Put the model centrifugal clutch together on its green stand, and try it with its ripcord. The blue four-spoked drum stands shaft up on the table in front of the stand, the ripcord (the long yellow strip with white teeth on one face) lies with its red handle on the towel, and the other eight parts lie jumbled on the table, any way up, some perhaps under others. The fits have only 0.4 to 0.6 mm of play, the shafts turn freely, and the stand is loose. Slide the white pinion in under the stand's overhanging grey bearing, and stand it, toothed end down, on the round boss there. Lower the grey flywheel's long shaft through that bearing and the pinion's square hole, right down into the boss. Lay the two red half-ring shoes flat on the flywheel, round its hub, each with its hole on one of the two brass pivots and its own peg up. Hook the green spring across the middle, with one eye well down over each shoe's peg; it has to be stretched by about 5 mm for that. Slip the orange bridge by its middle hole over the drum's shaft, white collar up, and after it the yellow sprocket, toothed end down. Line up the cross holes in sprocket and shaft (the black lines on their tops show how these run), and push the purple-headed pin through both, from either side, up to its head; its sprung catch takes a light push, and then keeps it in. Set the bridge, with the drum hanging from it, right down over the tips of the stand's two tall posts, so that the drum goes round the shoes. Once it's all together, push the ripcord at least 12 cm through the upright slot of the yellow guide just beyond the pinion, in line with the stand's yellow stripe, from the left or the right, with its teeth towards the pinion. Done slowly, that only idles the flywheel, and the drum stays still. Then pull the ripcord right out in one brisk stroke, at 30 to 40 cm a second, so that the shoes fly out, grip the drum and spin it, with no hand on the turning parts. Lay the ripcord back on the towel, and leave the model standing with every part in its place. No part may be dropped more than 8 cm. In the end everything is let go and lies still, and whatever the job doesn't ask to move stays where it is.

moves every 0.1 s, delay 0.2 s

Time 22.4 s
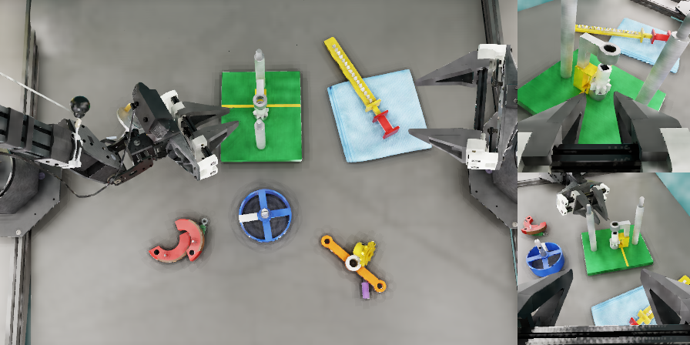C579 R547645301408535517518499598062 L483682311584531545553470421024

L490490506457488501505
L488493506459487503505
L486494506460486505500
L485496505462484507500
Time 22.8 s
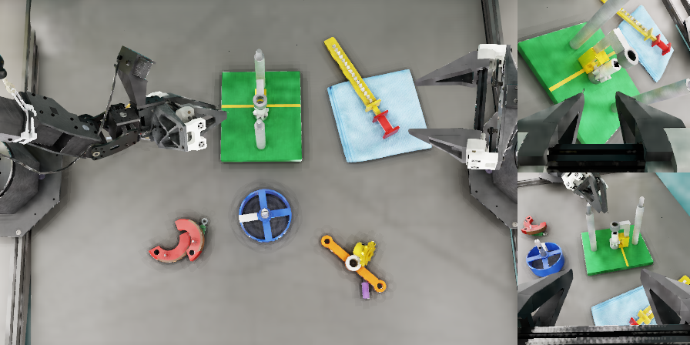C579 R547645301408535517518499598062 L477680312578553534563434458029

L485496506463483509500
L486497506464481512505
L486496506464480513505
L485500507466479518500
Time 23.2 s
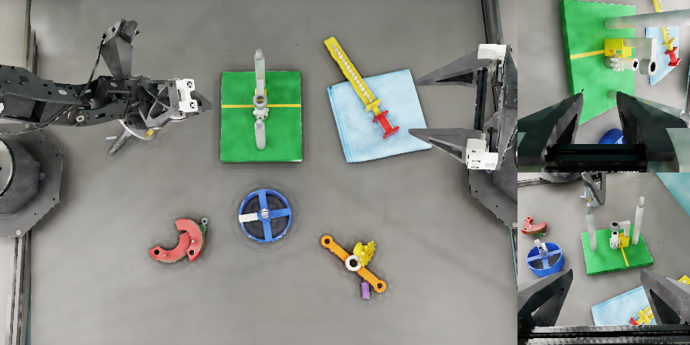C579 R547645301408535517518499598062 L471679313566573519573432509032

L485504506466478521500
L485502507468478524500
L484501507469478526500
L485498508472477529506
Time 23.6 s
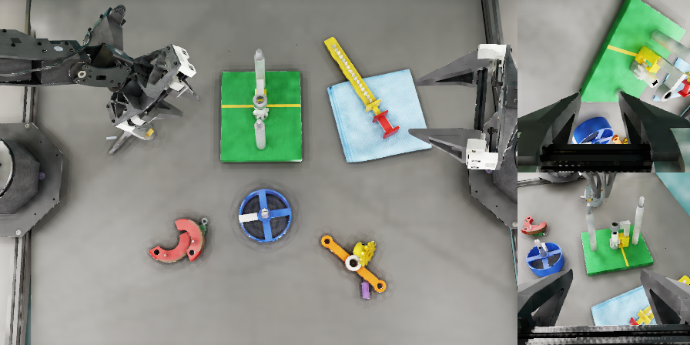C579 R547645301408535517518499598062 L465680314548588502576458550034

L484499507473477531506
L483499507475477535505
L482500507475478539500
L482500508478479543500
